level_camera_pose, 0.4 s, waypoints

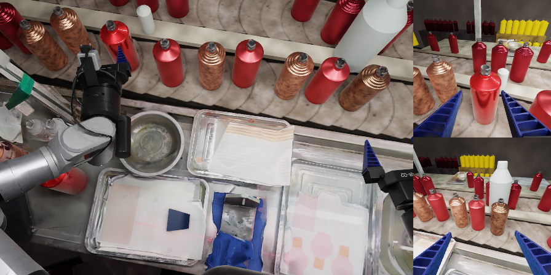R 407 662 190, -8 25 96, 100 0 8, 103. L -267 728 464, -10 17 98, 99 -1 10, 66. Camera 981, 0 96 29, 100 0 0
R602665298492525596600500508103 L433682366490517598599499510066

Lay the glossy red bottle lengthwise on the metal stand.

L433685383493518598600499507053
